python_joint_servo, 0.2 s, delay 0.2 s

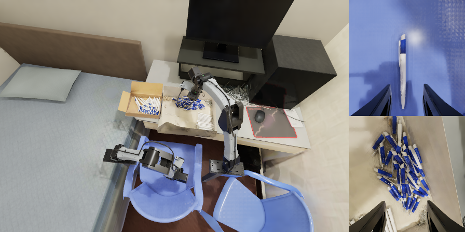R joints 31 123 117 -67 1 -40, 417 -85 406, 26 14 -95, 91 -35 20, 50. L joints -101 146 64 1 -24 -82, -4 -36 63, 37 -21 -91, -32 -95 9, 39. Camera -194 -7 1210, 48 3 -87, 10 -100 2
right.servo_j([0.541, 2.143, 2.049, -1.175, 0.015, -0.690])
right.gripper.move(0.050)
left.servo_j([-1.765, 2.555, 1.109, 0.018, -0.415, -1.437])
left.gripper.move(0.039)

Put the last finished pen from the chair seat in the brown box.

right.servo_j([0.536, 2.115, 2.059, -1.180, 0.002, -0.697])
left.servo_j([-1.773, 2.565, 1.100, 0.023, -0.420, -1.441])
left.gripper.move(0.040)
